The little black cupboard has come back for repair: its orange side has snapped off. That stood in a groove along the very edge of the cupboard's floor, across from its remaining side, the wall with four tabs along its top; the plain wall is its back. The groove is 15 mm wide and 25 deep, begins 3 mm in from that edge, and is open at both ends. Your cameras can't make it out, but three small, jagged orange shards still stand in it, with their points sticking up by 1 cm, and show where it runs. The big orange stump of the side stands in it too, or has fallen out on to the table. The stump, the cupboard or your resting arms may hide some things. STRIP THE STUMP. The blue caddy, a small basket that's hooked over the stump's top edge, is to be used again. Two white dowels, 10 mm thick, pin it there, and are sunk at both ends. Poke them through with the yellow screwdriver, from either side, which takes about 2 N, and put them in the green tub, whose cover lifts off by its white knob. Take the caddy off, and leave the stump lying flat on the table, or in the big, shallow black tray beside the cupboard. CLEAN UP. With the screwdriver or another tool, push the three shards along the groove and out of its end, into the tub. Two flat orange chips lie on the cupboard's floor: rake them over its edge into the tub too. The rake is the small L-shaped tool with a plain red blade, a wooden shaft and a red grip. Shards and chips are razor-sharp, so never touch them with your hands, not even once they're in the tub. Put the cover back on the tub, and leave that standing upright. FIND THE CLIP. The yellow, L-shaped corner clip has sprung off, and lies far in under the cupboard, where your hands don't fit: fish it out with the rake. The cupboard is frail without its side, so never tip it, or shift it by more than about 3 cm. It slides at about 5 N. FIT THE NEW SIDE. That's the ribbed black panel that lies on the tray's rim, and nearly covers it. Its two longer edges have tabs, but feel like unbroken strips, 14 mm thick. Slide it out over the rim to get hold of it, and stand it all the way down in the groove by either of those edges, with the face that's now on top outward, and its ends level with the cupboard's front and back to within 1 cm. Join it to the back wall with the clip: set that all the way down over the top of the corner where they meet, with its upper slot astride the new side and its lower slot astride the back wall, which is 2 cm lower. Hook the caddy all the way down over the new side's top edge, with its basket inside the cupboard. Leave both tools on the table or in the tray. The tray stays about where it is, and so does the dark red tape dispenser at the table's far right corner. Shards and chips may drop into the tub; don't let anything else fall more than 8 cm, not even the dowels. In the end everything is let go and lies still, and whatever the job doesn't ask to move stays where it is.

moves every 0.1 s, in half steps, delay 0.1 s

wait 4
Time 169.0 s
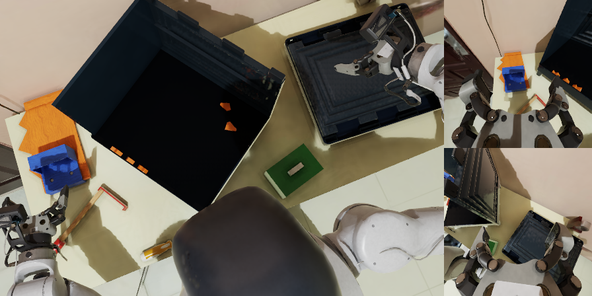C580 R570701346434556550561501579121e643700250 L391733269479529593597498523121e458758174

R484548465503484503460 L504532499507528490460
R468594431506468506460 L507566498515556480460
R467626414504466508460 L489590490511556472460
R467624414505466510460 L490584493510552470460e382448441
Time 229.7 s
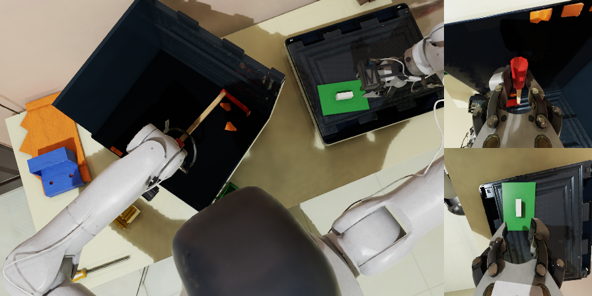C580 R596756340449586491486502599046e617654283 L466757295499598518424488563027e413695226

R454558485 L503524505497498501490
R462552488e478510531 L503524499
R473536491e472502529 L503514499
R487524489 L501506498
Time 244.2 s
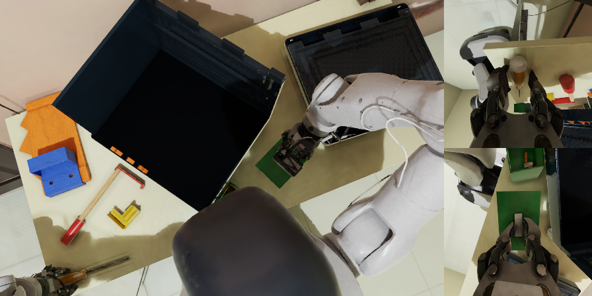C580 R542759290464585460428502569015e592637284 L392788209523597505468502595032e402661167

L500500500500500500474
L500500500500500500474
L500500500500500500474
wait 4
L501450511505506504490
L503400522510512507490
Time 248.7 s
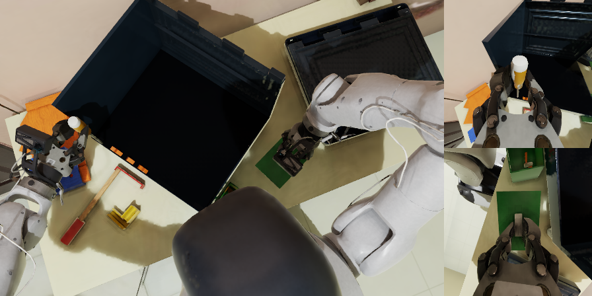C580 R542759290464585460428502569015e592637284 L420717304537524589593496463026e404653185

hold
L500514500
L500530500
L501542498
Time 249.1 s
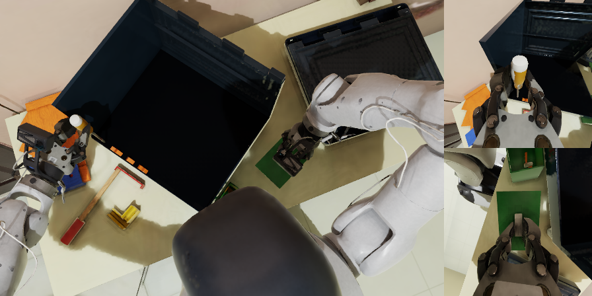C580 R542759290464585460428502569015e592637284 L420719305538524589592495462026e404654187

L501540498e487526506
L511524493500502500490e489520494
L517508487500506500490
L530500480500510500490
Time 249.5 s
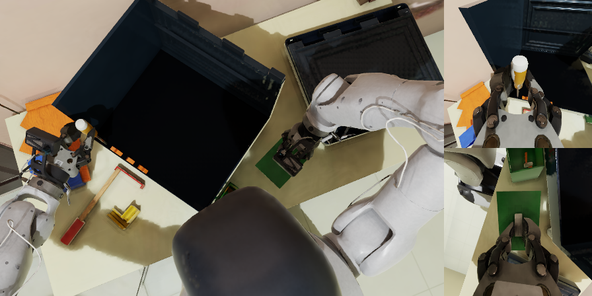C580 R542759290464585460428502569015e592637284 L421725304539524589592495461026e403658188

L532496479501510498490
L541498471501514498490
L546498467500516500490
L550500463500516500490
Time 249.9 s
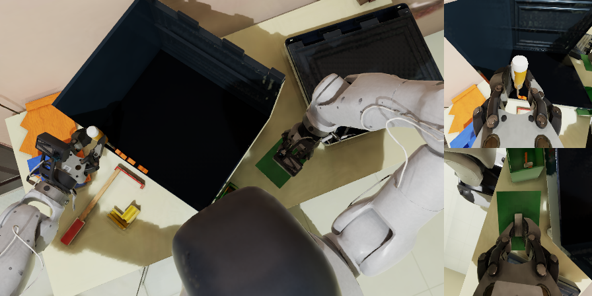C580 R542759290464585460428502569015e592637284 L429725300547524585588495453026e402658186

L550498463500516500490e493512470
L550498463500516500490e493514470
L551494464501516498490
L553496465501518498490
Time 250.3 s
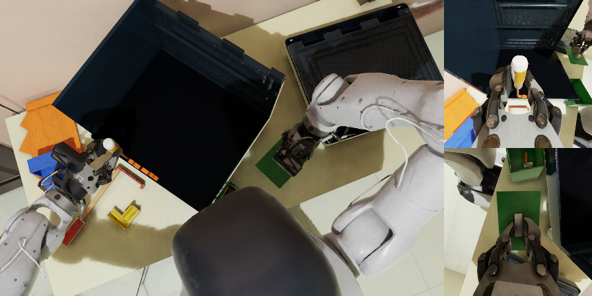C580 R542759290464585460428502569015e592637284 L439725292556524579582495443026e402659181

L551498464501518498490
L551498464500516500490
L552498462500516500490e496512480
L552498462500518500490e494516479
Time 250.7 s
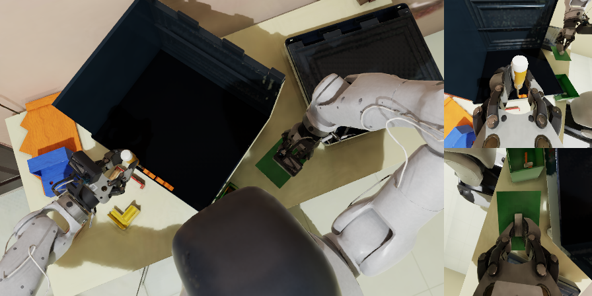C580 R542759290464585460428502569015e592637284 L449724285566524571574495433026e402659179

L551498464501516498490
L553498465501516498490
L554498463501518498490
L549496465501518498490
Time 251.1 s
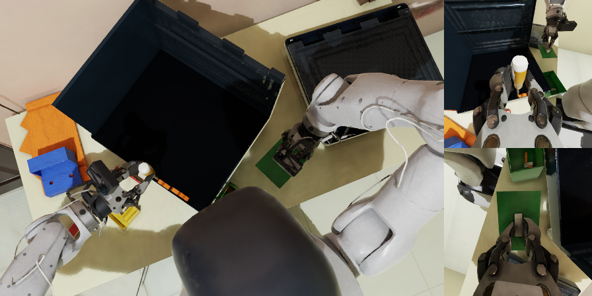C580 R542759290464585460428502569015e592637284 L460724278574524563566494425026e401661176

L546496467500516500490
L543498472500514500490e496510492
L540498473500514500490e496512494
L535498477501512498490
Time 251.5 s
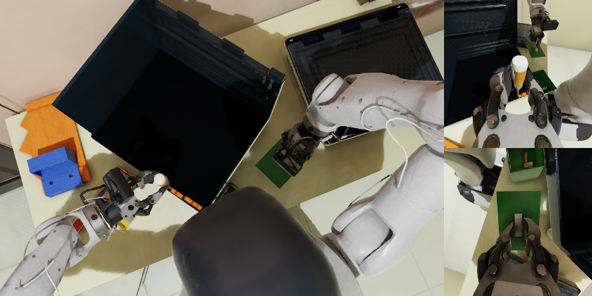C580 R542759290464585460428502569015e592637284 L468724272581523554557494418026e401661176

L532500479500510500490
L530500478500510500490
L530500478500512500490
L530498478501512498490
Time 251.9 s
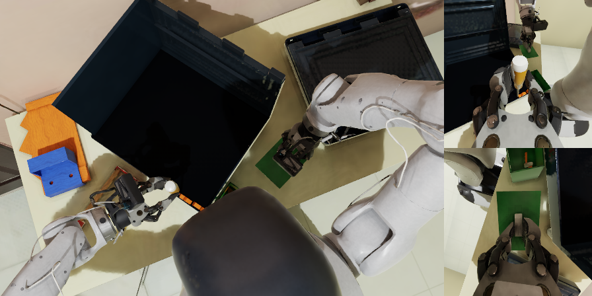C580 R542759290464585460428502569015e592637284 L474724268584523548551494414026e400662177

L532500479500512500490
L532500479500512500490
L530498478500512500490e497506503
L525500481500508500490e497508501
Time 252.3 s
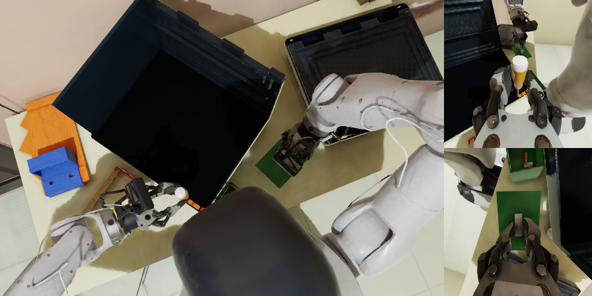C580 R542759290464585460428502569015e592637284 L480723264588523542544494410026e401662179

L519498485501506498490
L511500491
L506500496
hold
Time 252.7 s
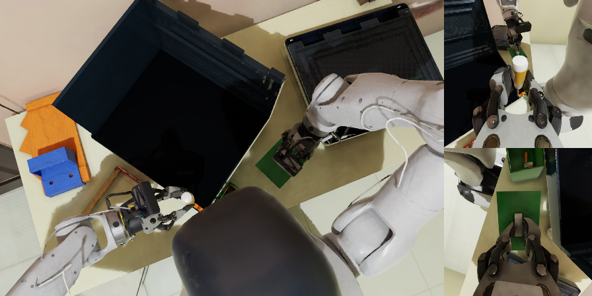C580 R542759290464585460428502569015e592637284 L483723262590522539541494409026e400662179

hold
hold
hold
hold
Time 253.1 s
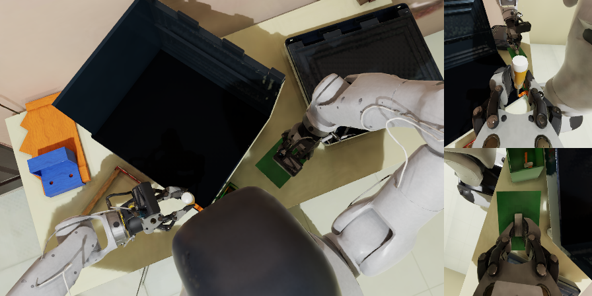C580 R542759290464585460428502569015e592637284 L483723261590522538541494409026e400662179

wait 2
L511500493500504500490
L521500486500510500490
L527500481500512500490
L528500479500512500490
